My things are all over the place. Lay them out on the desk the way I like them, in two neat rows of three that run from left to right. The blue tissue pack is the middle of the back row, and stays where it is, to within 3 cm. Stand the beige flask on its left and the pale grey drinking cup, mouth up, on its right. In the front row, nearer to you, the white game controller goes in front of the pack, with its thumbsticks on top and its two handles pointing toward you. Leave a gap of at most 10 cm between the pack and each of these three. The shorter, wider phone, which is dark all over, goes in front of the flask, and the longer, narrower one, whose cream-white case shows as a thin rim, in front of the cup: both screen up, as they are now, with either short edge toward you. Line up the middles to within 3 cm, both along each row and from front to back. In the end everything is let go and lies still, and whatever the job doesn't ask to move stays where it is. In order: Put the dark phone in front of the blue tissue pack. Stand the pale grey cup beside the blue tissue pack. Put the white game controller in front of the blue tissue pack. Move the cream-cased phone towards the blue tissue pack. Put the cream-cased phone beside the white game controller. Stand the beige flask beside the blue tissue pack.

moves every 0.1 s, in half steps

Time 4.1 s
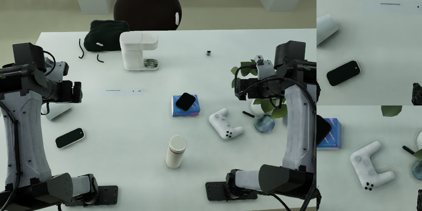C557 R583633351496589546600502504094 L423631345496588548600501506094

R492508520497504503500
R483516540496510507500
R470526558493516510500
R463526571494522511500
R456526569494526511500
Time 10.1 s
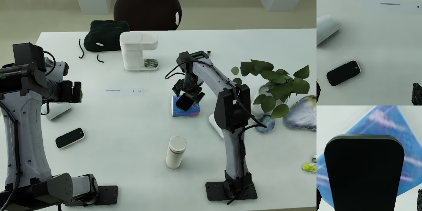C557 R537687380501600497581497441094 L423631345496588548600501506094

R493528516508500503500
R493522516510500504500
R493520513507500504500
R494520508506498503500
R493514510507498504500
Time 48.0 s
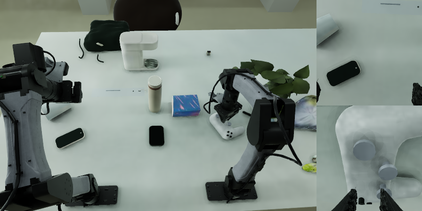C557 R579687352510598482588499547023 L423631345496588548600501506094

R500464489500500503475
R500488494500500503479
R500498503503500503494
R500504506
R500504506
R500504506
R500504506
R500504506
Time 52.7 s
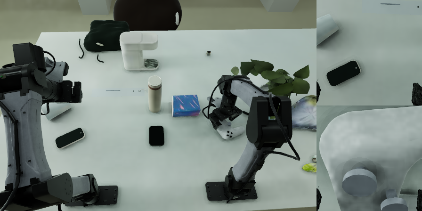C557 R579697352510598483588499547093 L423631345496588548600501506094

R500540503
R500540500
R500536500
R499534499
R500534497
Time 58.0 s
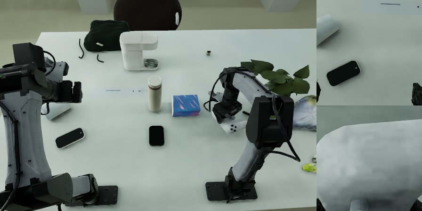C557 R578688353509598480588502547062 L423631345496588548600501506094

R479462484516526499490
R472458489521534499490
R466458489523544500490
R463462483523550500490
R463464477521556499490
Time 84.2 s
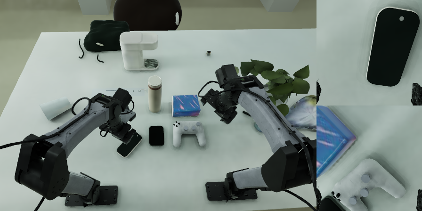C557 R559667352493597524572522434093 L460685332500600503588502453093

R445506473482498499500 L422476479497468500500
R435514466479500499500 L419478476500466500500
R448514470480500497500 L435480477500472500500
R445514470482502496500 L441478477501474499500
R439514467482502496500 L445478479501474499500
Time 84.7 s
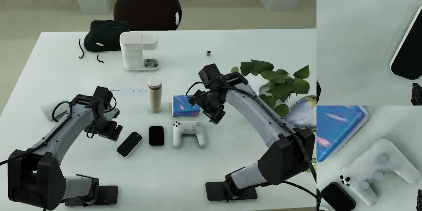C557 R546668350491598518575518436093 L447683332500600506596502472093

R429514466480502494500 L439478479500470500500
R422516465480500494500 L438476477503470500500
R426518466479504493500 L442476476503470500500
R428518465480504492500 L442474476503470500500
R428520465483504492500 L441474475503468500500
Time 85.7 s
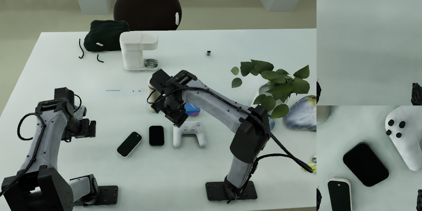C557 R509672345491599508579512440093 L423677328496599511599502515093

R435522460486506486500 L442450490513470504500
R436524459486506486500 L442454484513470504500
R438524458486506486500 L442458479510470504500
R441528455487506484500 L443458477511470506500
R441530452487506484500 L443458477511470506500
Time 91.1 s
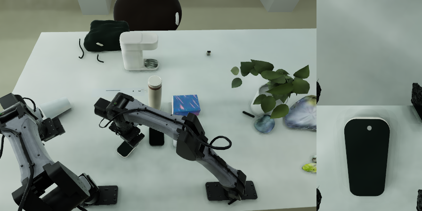C557 R470687329500600499578499438093 L396668321483597517581504558093

R497492500
R497492500
R492520503501498501500
R486546508500494500500
R486560508
R477562511503494506500
R479566510504494507500
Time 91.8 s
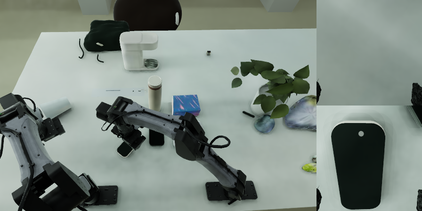C557 R472693328504600498578496438093 L396668321483597517581504558093

R473558513504494510500
R472548514506494511500
R467538516506494514500
R473534513506494511500
R475530511506494511500
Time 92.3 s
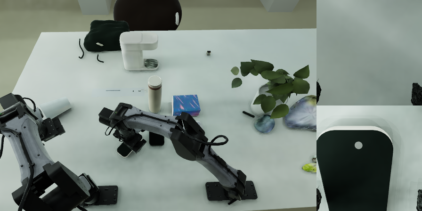C557 R472703329504600498578495438093 L396668321483597517581504558093

R475526511506494511500
R475524511504494510500
R476520510504494510500
R479524510503496508500
R484512507503496506500
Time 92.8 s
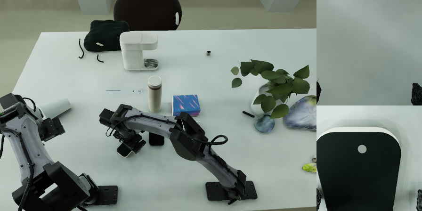C557 R471705329503600499578497438093 L396668321483597517581504558093

R489502506501498504500
R487504504501498504460
R487504504501498504460
R487504504501498504460
R489504506501498504460
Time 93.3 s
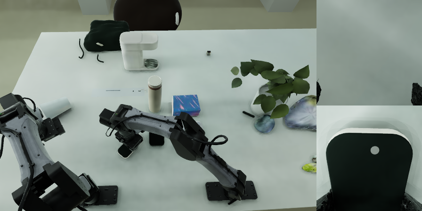C557 R471705329503600499578497438059 L396668321483597517581504558093

R487504504501498504460
R487504504501498504460
R487482504
R489460506
R490436504500498503490
R490418504500498500490
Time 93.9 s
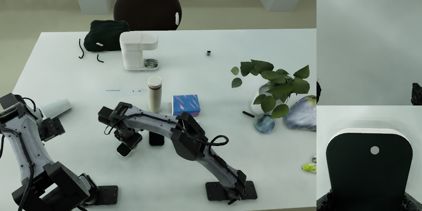C557 R470699329501600499578498438059 L396668321483597517581504558093

R494420500
R504436496497496494490
R514470494497498492490
R513490496496498493490
R508502497497498494490
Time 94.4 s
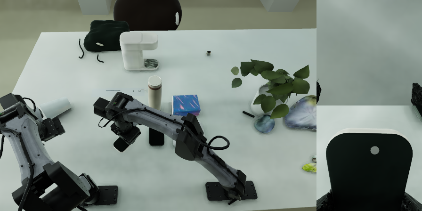C557 R470687329501600499578499438059 L396668321483597517581504558093

hold
R496502501
R493502504
R492502503
R492502503
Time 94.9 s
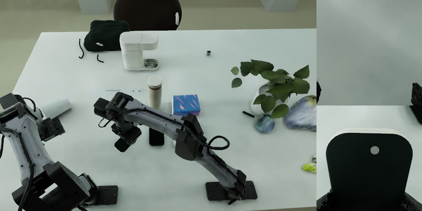C557 R471687329502600499578498438059 L396668321483597517581504558093

R492504503
R490504504
R490504504
R490504504
R490504504
R490504504
R490504504
R503476517504492510490
R517448531507488516490
R544438538508484514490
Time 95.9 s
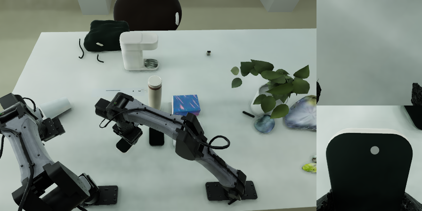C557 R472688329504600498579496439059 L396668321483597517581504558093

R557420548510482518490
R564416547511480520490
R564426541511478517490
R562442534510476516490
R562454531510476513490
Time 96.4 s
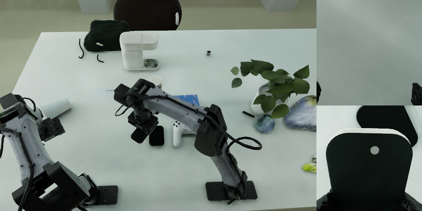C557 R489678336502600498584497446059 L396668321483597517581504558093

R568458531508476511490
R571456531510478513490
R574456531510478513490
R575458527510480513490
R575460527510480513490
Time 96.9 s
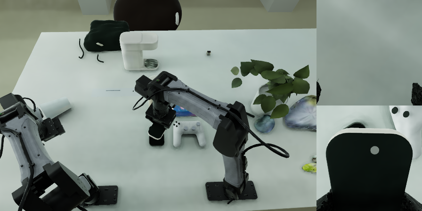C557 R505674339502600498588497452059 L396668321483597517581504558093

R547468521511484511490
R548470520511484511490
R555472518511484511490
R574474517510484510490
R554472520511488511490
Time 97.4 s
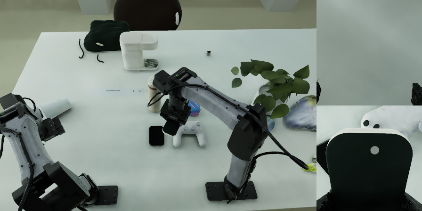C557 R519672341502600497590497457059 L396668321483597517581504558093

R552472518514486511490
R558476516513484510490
R575478513511484508490
R557476517511488508490
R557478514511488508490
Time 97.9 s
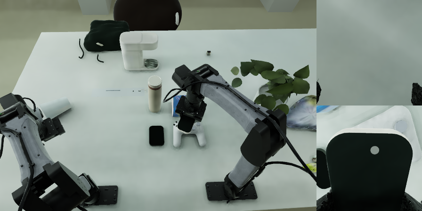C557 R533669344500600499591499459059 L396668321483597517581504558093

R562482508510486507490
R579482506508488506490
R561480507511490506490
R559482508511486506490
R566488507511484503490
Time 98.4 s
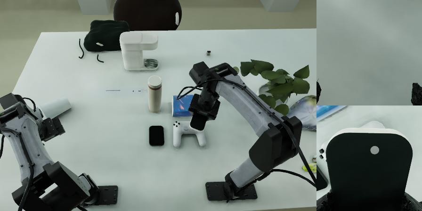C557 R547667345500600501593501462059 L396668321483597517581504558093

R582490511511486503490
R589496513513484504490
R585504511514478503490
R582514511516472501490
R569532516516466501490
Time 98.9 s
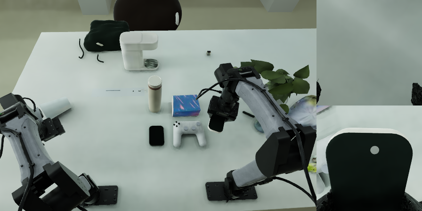C557 R564669344500600499594500465059 L396668321483597517581504558093

R559546520517460500490
R551554523517456500490
R537562525516454501490
R528566525516454501490
R523574525516456501490
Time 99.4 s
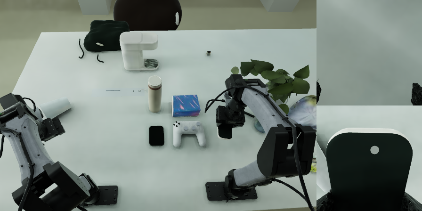C557 R575683342500600496599499486059 L396668321483597517581504558093

R516578524513462501490
R508574525513470501490
R504566527513478501490
R503550528514484503490
R501542527514488503490
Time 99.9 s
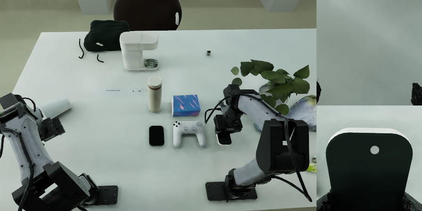C557 R576695341500600495600500499059 L396668321483597517581504558093

R501536527514492503490
R500536523513494501490
R500532520511496503490
R500528520511496503490
R500526520511496503490
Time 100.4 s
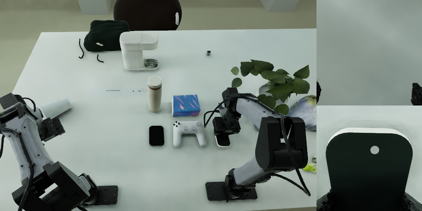C557 R576700342500600496600500501059 L396668321483597517581504558093

R500524517508496503490
R500524514507496501490
R500520514507498501490
R500516511508498503490
R499512513508498503490
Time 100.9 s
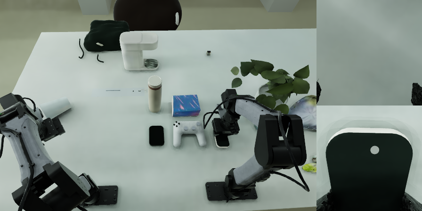C557 R576703342500600496600500502059 L396668321483597517581504558093

R500510514508498503490
R500508514508498503490
R500508514508498503490
R499508513508498503490
R499508513508498503490
R500508511508498503490
R500508511508498503490
R500506511508498503490
R499506513508498503490
R500506514508498503490
R500506514508498503490
R500500506504498501490
R500494500500500500490
R500494500500500500526
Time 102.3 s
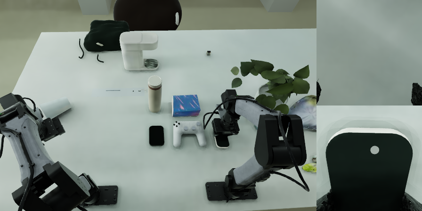C557 R576703342500600496600500502059 L396668321483597517581504558093

R500494500500500500526
R500494506503500500523
R500494508
R499494510
R499494510
R500474520511498503500 L501494507501492493500
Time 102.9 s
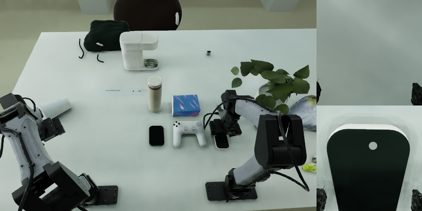C557 R577703341501600494600499502083 L396668321483597518581504558093

R499456530518496504500 L501490516504486487500
R497430528518496504500 L499490518503476480500
R499412521516498504500 L500504517497468472500
R517406503514506503511 L496512521496460467500
R535412487511514503511 L493512527497456466500
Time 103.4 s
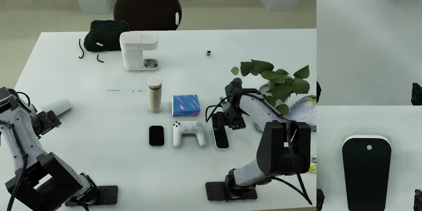C557 R577693345501600501600499501088 L394665325488597520574496567093

R535436479507514501506 L493510521497462472500
R544456467507520501500 L492510525499460473500
R552470462510526501500 L492512528497458472500
R549478465510524501500 L493512524497464475500
R549484456510526501500 L489514528496462473500
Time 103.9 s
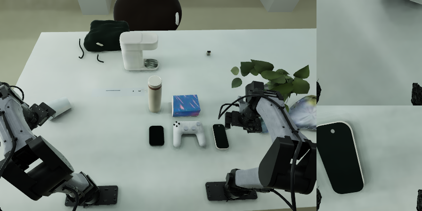C557 R589683339502600506598499481093 L390664332496598520554485583093

R551490452508528500500 L487514530496458470500
R540494460507522501500 L489514525496466476500
R544482465510524499500 L489518528496462473500
R548474469514526497500 L487518530496458470500
R540478475511522497500 L489516525494464475500
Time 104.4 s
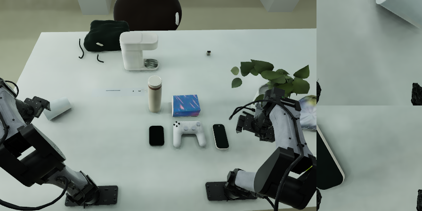C557 R600680331504600508592499460093 L385664339503597522534478592093

R544468479516524496500 L487520527494462472500
R549462482517526494500 L489520528493460470500
R548462489517522492500 L489518525493466473500
R554452492520524489500 L486522528493462470500
R561446490521526487500 L484522530493458467500
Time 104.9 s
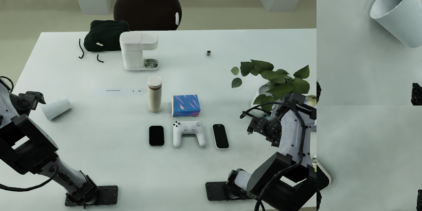C557 R609675325509599511582499443093 L380664346509596525512474596093

R554454492520522489500 L487522524492464472500
R552456490518522487500 L486524528493462470500
R549458487516520487500 L486526531492458466500
R554458486516522487500 L477528540492452463500
R551458489516520487500 L475532542490448462500
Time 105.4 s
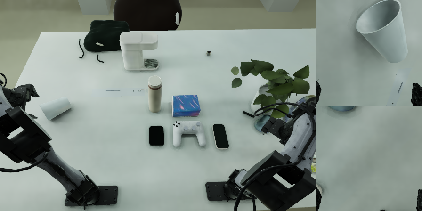C557 R619670320515598514570499428093 L373665354514595530486472595093

R533478501511508492500 L475536542492448460500
R518494513508500494500 L473538544493448462500
R511498517507496496500 L484534527493460467500
R511498517507496496500 L487540524492464469500
R511496517508496494500 L490542521490466470500
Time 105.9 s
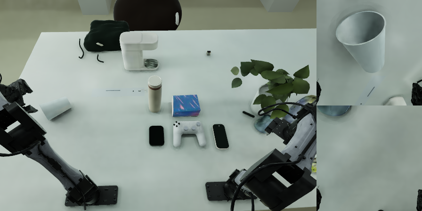C557 R621669319516598514567499426093 L366667362518592535460474588093

R510494516508496494500 L484544524492466472500
R510494516508496494500 L494544514489474475500
R510494516508496494500 L503548508487480476500
R510494516508496494500 L510548504486484477500
R510494516508496494500 L513552504486486477500
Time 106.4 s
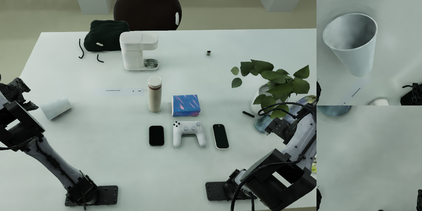C557 R621669319516598514567499426093 L364669366519591537447478582093

R508494514507496496500 L514554503486488477500
R508494514507496496500 L516552504484490479500
R508494514507496496500 L516550507486492480500
R508494514507496496500 L517550508486492480500
R508494514507496496500 L520548503487494482500
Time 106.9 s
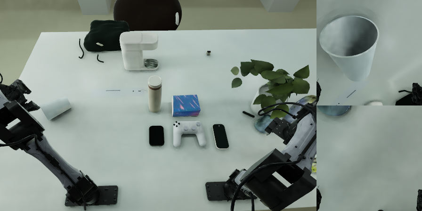C557 R621669319516598514567499426093 L363672367521591536442482580093

R508494514507496496500 L518542499487494482500
R508494514507496496500 L520538497489496483500
R508496511506498494500 L520538497490498484500
R507496510507498496500 L520538497489500486500
R506496508506500497500 L520538497489500486500
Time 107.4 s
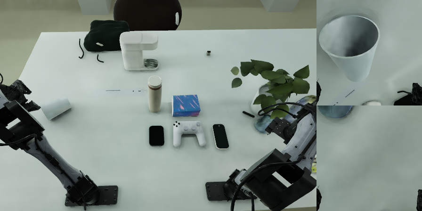C557 R621669320517597514569499427093 L363673367521591536440483579093

R503496508 L520538497489500486500
R503496508 L520538497489500486500
R503496508 L520538497489500486500
R504496507 L520538497489500486500
R504496507 L517534497490500487500
R504496507 L516522499493500490500
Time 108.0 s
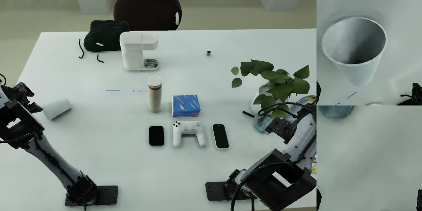C557 R621669320517597515569499427093 L364677367525591533440488579093

R504496507 L510508499497500494500
R503496508 L507502499
R503496508 L506500500
R504496507 L504502499
R504496507 L504502499
R503496508 L506502497
R503496508 L504500499
R503496508 L504502499
R504496507 L504502499
R504496507 L504502499
R504496507 L504502499
R503496508 L514520500490498493500
R503496508 L521538501483496489500
R503496508 L525558506482494487500
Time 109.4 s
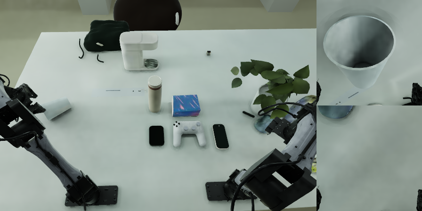C557 R621669320517597515569499427093 L366681368530591529439495579093

R504496507 L523568508482494490500
R504498507 L516564510489496497500
R503498506 L506564514494496503500
R501498507 L500560517499498507500
R500498506 L494552520501498510500
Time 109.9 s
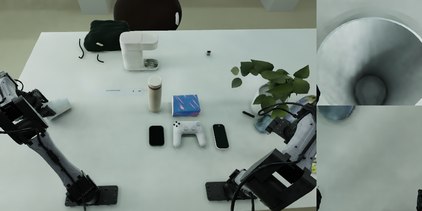C557 R622669320518597515569499427093 L372691369535591523438504578093

R500498506 L492542520503498511500
R501498504 L493538518503498511500
R501498504 L493532516503498511500
R501498504 L493528513503500511500
R500498506 L490520510503500511500
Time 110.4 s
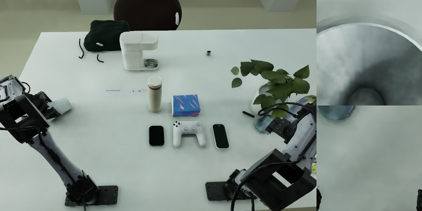C557 R622669320518597515569499427093 L374698371535591524437504578093

R500498506 L489514508503500511500
R500498506 L493508504501500507500
R500498503 L499500499
R500498503 L499502499500500503460
L499502499500500503460
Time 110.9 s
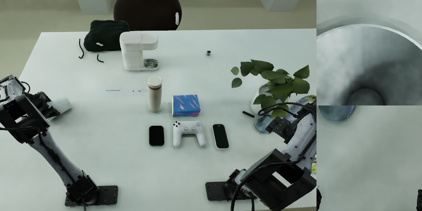C557 R622669321518597516569499427093 L374698372534591525437503577082

L497502500501500504460
L497502500501500504460
L497502500501502504460
L499484499
L499464499
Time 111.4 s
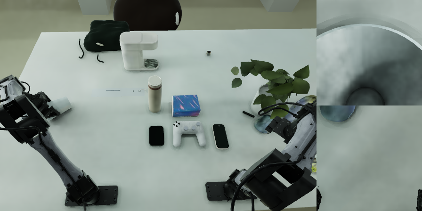C557 R622669321518597516569500427093 L374698372534591525437503577082

L499446499
L499428499
L504420501499508507490
L514418500496514510490
L531426511497524517490
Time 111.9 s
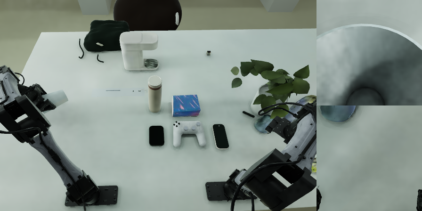C557 R622669321518597516569500427093 L373685375531591527438498579082

L544446516496534521490
L552452521499538527490
L549438527506540531490
L544426530513538535490
L538406533520538540490
